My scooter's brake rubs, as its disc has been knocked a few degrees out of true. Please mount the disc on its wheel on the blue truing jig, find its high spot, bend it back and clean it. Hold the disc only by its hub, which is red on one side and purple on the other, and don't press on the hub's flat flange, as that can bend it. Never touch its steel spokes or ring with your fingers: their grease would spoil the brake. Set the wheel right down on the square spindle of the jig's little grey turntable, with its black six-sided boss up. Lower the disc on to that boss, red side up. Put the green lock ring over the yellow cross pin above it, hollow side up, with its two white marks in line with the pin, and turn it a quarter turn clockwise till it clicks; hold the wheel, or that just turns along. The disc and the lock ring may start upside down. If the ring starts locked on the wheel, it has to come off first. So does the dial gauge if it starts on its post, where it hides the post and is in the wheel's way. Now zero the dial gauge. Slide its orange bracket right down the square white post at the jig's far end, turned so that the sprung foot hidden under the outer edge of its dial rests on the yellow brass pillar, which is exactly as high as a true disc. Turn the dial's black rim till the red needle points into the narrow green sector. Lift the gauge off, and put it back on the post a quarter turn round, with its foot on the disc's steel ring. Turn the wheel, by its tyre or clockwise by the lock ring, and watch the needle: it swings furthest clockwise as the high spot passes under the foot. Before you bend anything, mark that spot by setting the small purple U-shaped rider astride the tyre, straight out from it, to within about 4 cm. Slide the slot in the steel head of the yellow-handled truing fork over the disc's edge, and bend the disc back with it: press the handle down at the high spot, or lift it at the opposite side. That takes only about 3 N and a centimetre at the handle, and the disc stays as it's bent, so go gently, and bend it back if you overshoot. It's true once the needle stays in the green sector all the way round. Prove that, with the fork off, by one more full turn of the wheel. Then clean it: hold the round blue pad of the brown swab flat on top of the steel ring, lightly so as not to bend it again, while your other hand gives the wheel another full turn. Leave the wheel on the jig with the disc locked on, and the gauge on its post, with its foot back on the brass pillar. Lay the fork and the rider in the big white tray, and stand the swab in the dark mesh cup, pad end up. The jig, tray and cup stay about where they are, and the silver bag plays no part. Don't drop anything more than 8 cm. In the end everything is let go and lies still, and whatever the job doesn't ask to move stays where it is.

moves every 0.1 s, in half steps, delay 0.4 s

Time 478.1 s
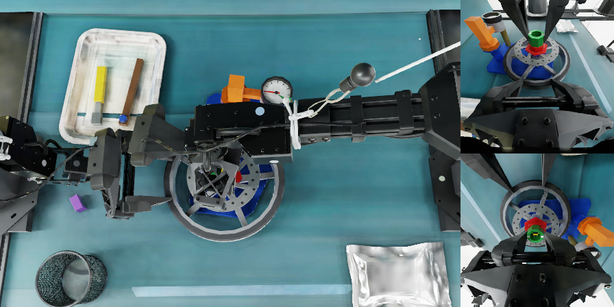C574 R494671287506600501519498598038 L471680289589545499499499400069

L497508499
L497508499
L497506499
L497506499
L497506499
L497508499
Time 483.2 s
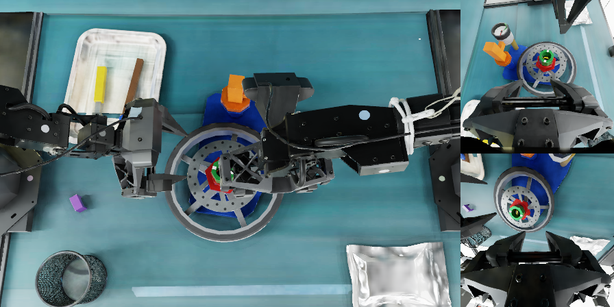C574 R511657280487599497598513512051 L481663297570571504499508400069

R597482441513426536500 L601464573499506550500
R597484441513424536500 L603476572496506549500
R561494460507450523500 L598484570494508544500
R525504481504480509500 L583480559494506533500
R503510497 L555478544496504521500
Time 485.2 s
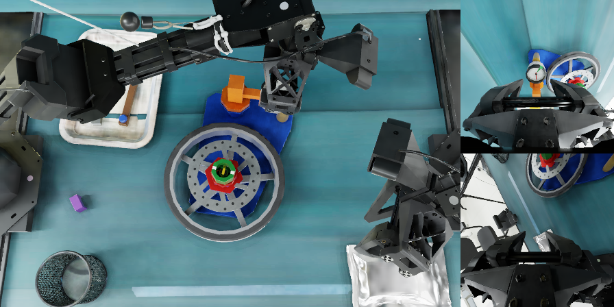C574 R544649260455588483545539580051 L520658323498600499485499401069

L500504500
L500504500
L500506500
hold
L500504500
L500504500
L500504500
hold
L500506500499484503500
L500508500499468503500
L503514501500458500500
L503518501500456500500
L501518502499456503500
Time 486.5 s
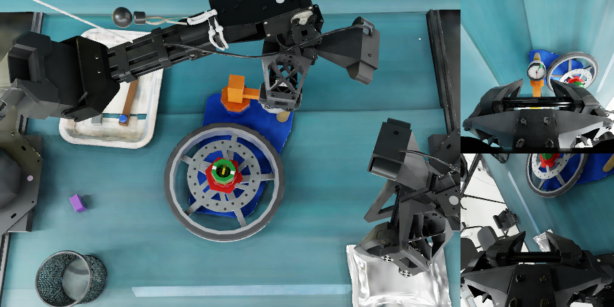C574 R544649260455588483545539580051 L520655323500600500486500401069

L500516500499456503500
L501526502499464503500
L503530501500474500500
L501528502501482502500
L500522500500490500500
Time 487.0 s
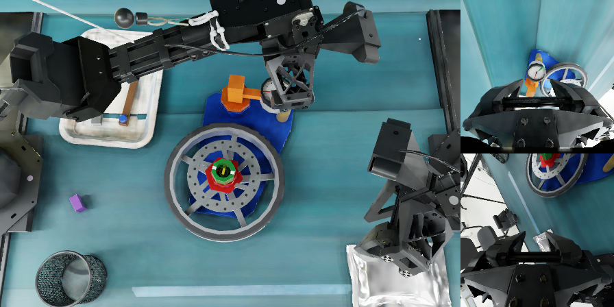C574 R544649260455588483545539580051 L520656324500600499518499402069

L500516500
L500514500
L501506502
L499500503
L499492503
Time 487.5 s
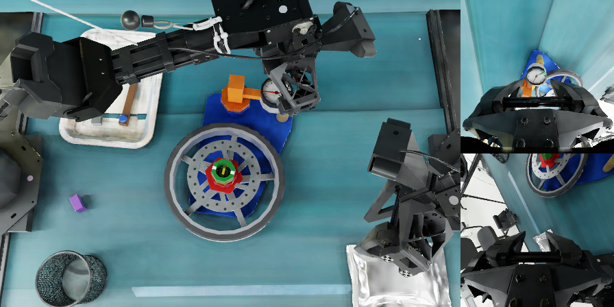C574 R544649260455588483545539580051 L520662324499600498533499406069

L500488500
L501484502
L501484502
L501484502
L500484500
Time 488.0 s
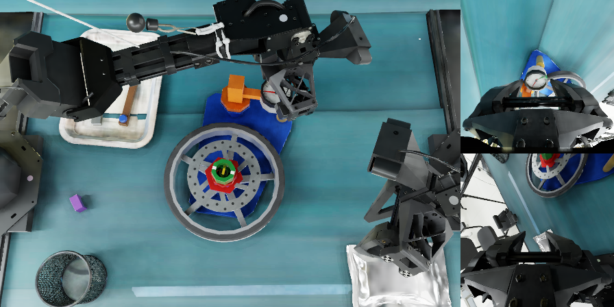C574 R544649260455588483545539580051 L520666324498600498533499406069

L500488500
L500492500
hold
hold
hold
L500500500500500500478
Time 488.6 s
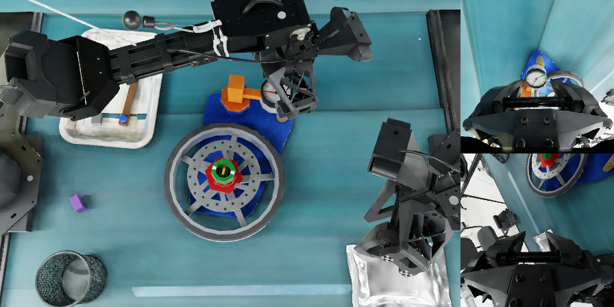C574 R544649260455588483545539580051 L520664324499600499534499406069

L500500500501500502478
L500500500500500500487
L502500499500500500492
L503502501500500500492
L502502499500500500491
L500504500500544500490
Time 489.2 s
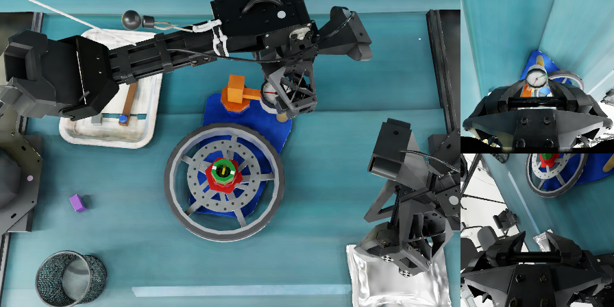C574 R544649260455588483545539580051 L520664324499600498534499406056

L500504500501588502490
L500502500501612502490
L499504498501614502490
L499504498501616502490
L500502496500616500490
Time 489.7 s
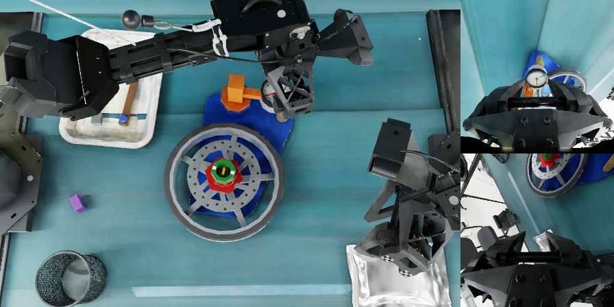C574 R544649260455588483545539580051 L520664324499600499518499402056

L500500496500616500490
L500500496500616500490
L500500496500616500490
L498500496500616500490
L498500496500616500490
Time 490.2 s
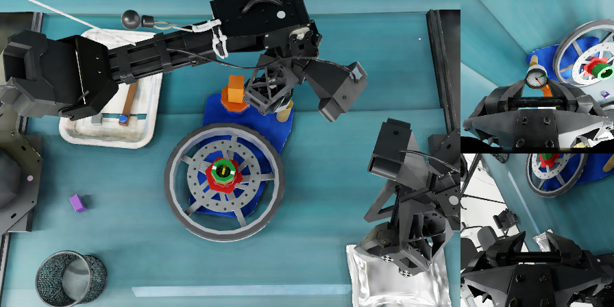C574 R544649260455588483545539580051 L519664324498600500431499428056

L498500496498616501490
L501500497498602501490
L500500496498586501490
L500502496498550501490
L500500496497520499490
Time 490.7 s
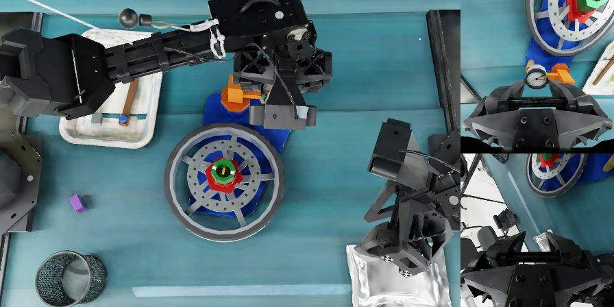C574 R544649260455588483545539580051 L518664324499600502401498515056

hold
L502500495
L500500496
L500500494
L500500496
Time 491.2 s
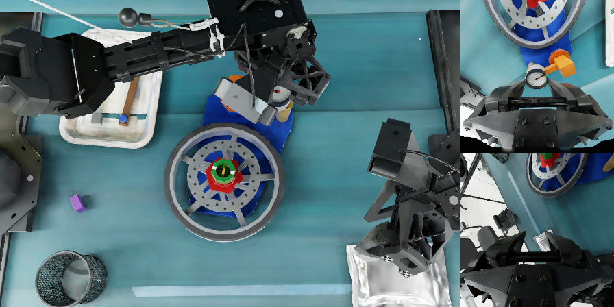C574 R544649260455588483545539580051 L517664325499600502418498557056

L502500495
L500500496
L500502496
hold
hold
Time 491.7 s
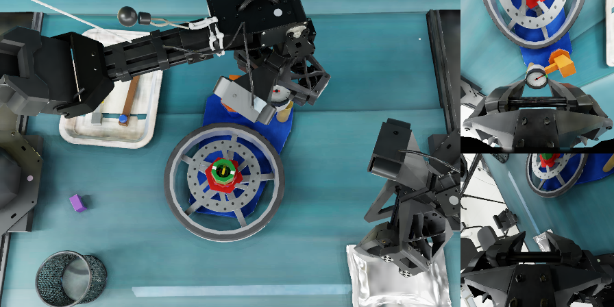C574 R544649260455588483545539580051 L517664325499600502418499558056

hold
L501500497500504500490
L501500497500506500490
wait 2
L500500500502502499514
L500500500500502500514
L500500500501502502510
L496498502
L497502503
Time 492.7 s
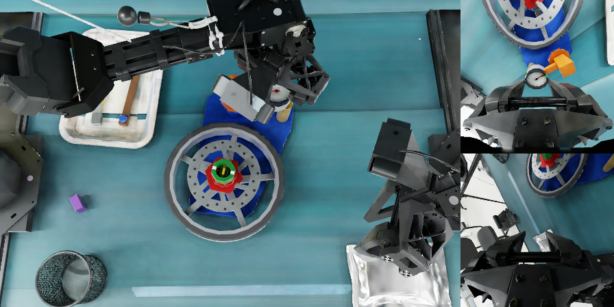C574 R544649260455588483545539580051 L517664325500600501420499559057

L500504504
L499504503
L502466504501498497500
L506432504502498495500
L488444503500462500500
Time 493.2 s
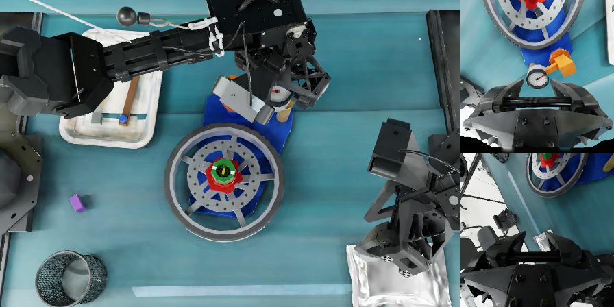C574 R544649260455588483545539580051 L517664324500600501420499560068

L471478503498426505500
L463494504498402505500
L462486507499392503500
L461484510500390500500
L460488514500388500500
